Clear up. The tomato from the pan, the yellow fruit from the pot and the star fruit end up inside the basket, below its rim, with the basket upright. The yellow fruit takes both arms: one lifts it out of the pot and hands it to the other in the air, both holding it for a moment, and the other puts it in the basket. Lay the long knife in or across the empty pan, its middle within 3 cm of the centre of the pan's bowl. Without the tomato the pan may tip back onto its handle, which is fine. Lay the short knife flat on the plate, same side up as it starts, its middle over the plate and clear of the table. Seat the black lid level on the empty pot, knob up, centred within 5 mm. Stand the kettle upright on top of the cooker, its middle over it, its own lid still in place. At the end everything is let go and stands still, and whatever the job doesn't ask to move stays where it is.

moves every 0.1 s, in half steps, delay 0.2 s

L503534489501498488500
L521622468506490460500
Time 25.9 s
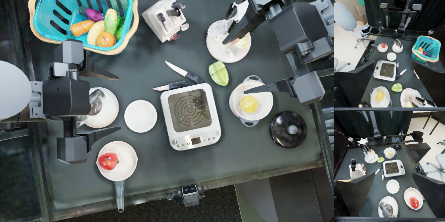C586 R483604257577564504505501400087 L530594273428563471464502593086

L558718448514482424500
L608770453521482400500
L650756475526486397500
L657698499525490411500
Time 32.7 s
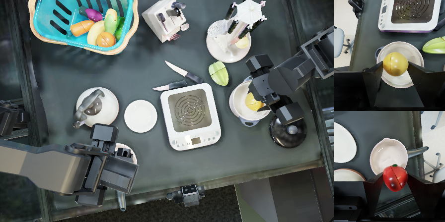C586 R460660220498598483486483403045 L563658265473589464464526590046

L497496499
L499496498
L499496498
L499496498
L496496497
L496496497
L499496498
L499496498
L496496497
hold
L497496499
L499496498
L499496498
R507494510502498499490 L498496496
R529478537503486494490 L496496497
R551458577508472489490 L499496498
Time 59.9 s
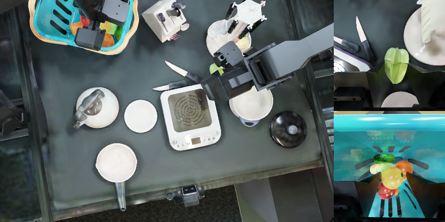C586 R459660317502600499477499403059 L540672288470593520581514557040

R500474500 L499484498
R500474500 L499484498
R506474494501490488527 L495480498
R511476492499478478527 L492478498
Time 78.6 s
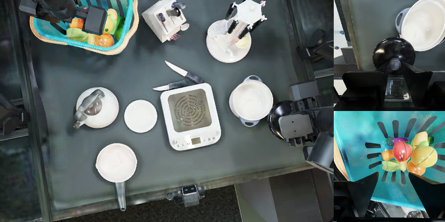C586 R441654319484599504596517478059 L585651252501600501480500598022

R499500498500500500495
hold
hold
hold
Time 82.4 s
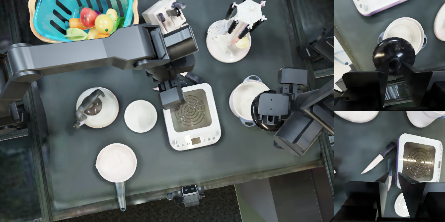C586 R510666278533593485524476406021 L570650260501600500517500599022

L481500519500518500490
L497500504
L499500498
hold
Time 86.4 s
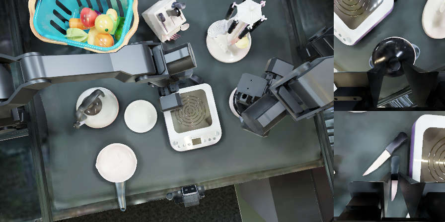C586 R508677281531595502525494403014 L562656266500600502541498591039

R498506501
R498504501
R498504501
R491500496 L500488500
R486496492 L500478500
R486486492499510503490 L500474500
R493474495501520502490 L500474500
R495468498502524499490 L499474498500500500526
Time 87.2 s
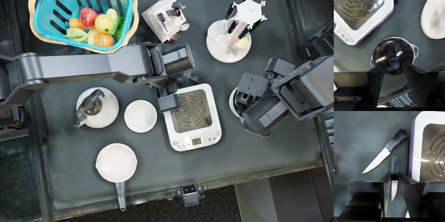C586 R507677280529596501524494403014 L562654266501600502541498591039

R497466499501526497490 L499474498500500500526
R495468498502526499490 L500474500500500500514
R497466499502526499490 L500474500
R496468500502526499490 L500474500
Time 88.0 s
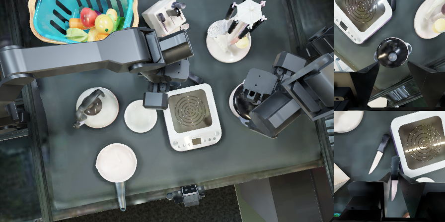C586 R503666278527596491491493401014 L562644266501600502541498591065

hold
R502496499
R502496499
R503496501
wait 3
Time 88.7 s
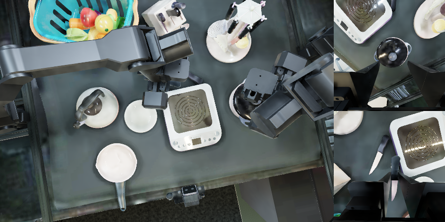C586 R503666278528596491491493401014 L562644266501600502541498591065

hold
R492496486500504500490
R472496452500514500490
R447496415500524500490
R430498397500530500490
R427500408500528500490
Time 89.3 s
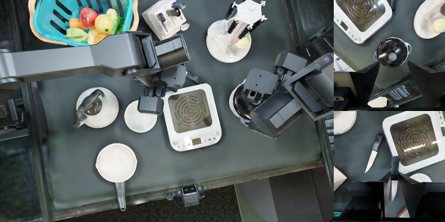C586 R499665272527596489485493401013 L562644266501600502541498591065

R447504440500520500490
R478502476502508499490
R495498496
hold
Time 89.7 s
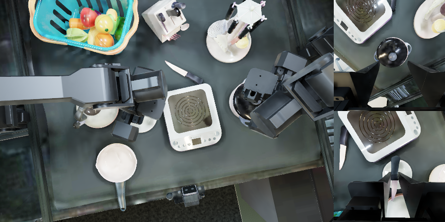C586 R487665256525596485468493405013 L562644266501600502541498591065

hold
hold
hold
R497510495
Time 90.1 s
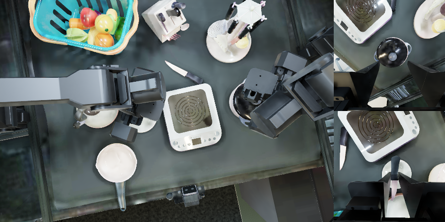C586 R487664256525596486468494405013 L562644266501600502541498591065

R493520490
R491524487498502501490
R491524487
R491524487
R491524487
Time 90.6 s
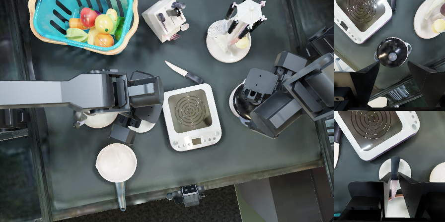C586 R485668255525596485468494406013 L562644266501600502541498591065

R494520494
R499518498
R500514500
R502508499
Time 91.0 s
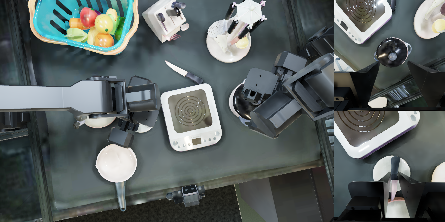C586 R483673253525596485468493406013 L562644266501600502541498591065

R500506500
R501508502
R501506502
hold
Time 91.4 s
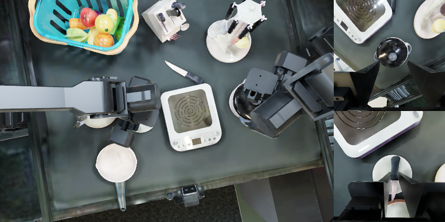C586 R483674253525596485468494406013 L562643266501600502541498591065

R500500500500500500519
R500500500500500500519
R500500500500500500517
hold
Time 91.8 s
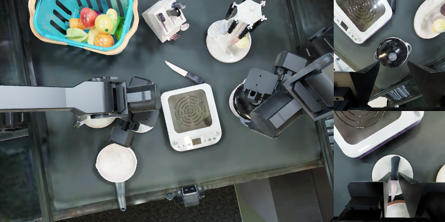C586 R484675253525596485468494406024 L562643266501600502541498591065

hold
hold
hold
hold
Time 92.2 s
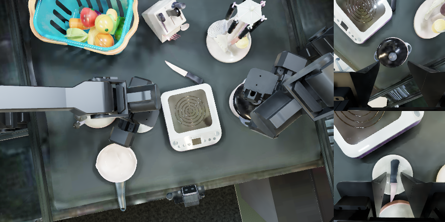C586 R484675253525596485468494406032 L562643266501600502541498591065

R498490501
R496480502
R498472501
R497472504
R497474504
R497474504
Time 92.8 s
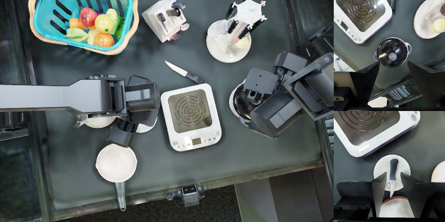C586 R483670253525596485468493405032 L562643266501600502541498591065

R499474503
R498472501
R499482503
R500492500
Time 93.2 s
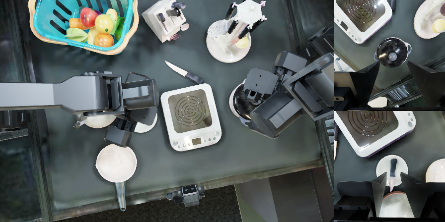C586 R482665254525596485468494405032 L562643266501600502541498591065

hold
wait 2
R505500502
R518496508499502498500
R534494520502504499500
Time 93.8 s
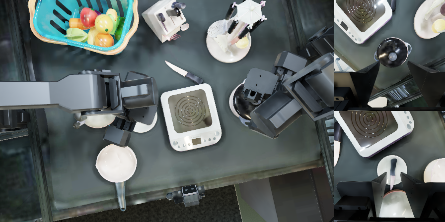C586 R483664254525596485468494405032 L562643266501600502541498591065

R551490531504506498500
R564490538505508497500
R571492548505510497500
R572498552507510496500
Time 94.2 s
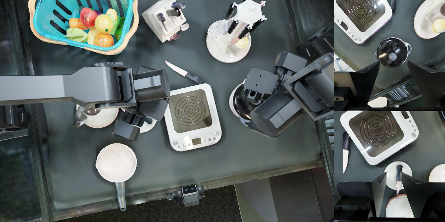C586 R492663259526595485464495407032 L562643266501600502541498591065

R573500558507510496500
R567506561505510497500
R561508562507510496500
R554512557506510499500
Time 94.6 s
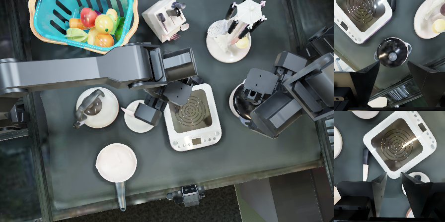C586 R505663269527595487458499409032 L562643266501600502541498591065

R546512550506510499500
R533512544504508498500
R524512535504506498500
R512508523
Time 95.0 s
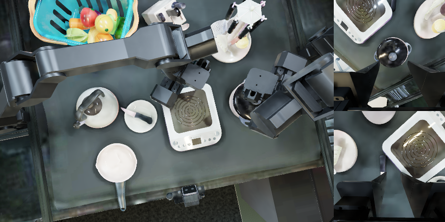C586 R515666279527596488452503412032 L562643266501600502541498591065

R506502506
hold
hold
hold
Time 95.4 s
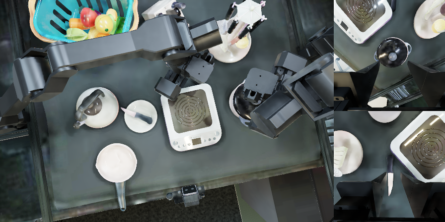C586 R517668283527596489450504413032 L562643266501600502541498591065

hold
R502504504
R506510506
R509514504
R510514506
R505516502
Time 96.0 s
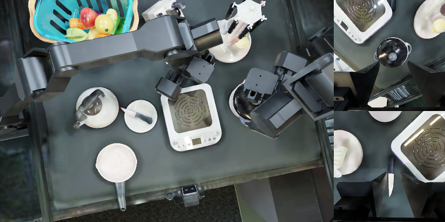C586 R518669284527596489450504413032 L562643266501600502541498591065

R503520501
R504522498
R504520500
R504522498
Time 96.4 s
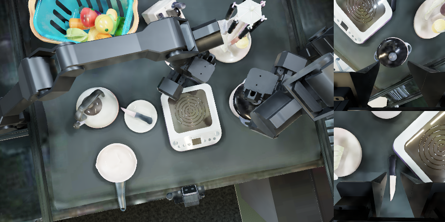C586 R519672284527596489450504413032 L562643266501600502541498591065

R504520498
R502518499
R502512499
R501508497
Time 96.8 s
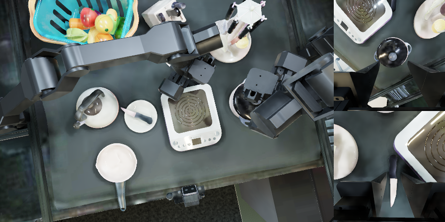C586 R519676284527596489450504413032 L562643266501600502541498591065

R500508500
R500506500
R499504498
R499506498500500500468
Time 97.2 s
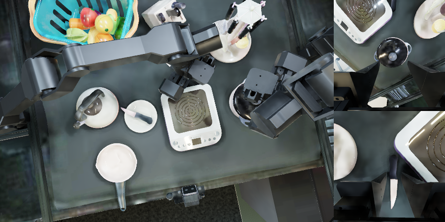C586 R519677284528595489450504413032 L562643266501600502541498591065

R500506500500500500468
R504494503501498497483
R498498501500498500486
R500502500500500500486
